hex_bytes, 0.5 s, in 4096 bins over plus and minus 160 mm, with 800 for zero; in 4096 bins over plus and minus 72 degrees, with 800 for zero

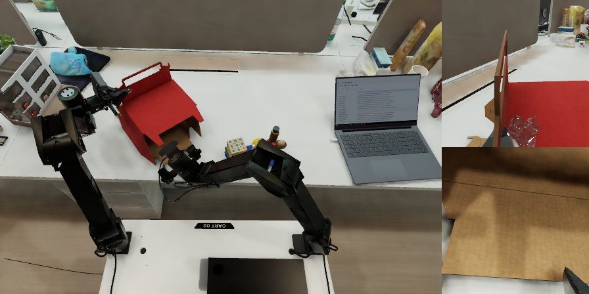R -157 854 473, -46 58 67, 75 -14 64, 89. L -326 697 669, 80 1 60, 60 3 -80, 3. Camera 869, 1 85 53, 100 -2 0

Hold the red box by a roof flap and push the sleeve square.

7F288A80F80D7F87F80018067ED7F280D8037FAFFF
